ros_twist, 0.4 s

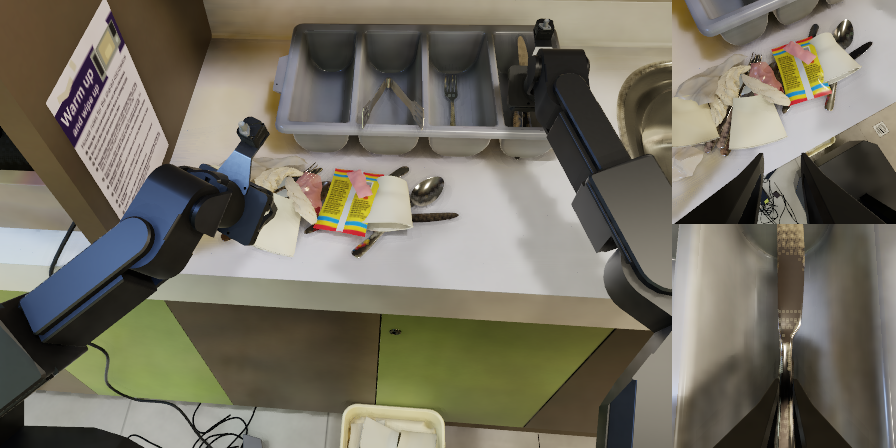R 728 -163 965, 53 0 -85, 0 -100 0, 10. L 404 240 1062, 54 -29 -79, -46 -89 1, 29. Camera -15 80 1650, 56 8 -83, 9 -100 -4

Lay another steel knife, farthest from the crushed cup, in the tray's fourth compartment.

right_twist: {linear: {x: 0.001, y: -0.002, z: -0.021}, angular: {x: 0.02, y: 0.00, z: 0.00}}
right_gripper: {position: 0.000}
left_twist: {linear: {x: 0.000, y: 0.000, z: 0.000}, angular: {x: 0.00, y: 0.00, z: 0.00}}
left_gripper: {position: 0.030}
